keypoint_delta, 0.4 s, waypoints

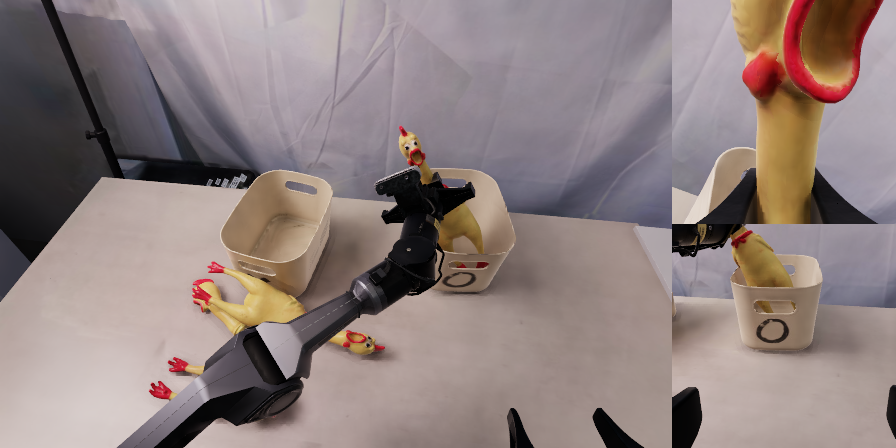R 276 535 165, 1 23 97, 100 -2 -1, 100. L 173 494 568, 27 13 95, 81 -57 -16, 22. Camera 727, 0 73 68, 100 0 0

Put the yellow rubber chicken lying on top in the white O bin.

L501500499482512503518486496
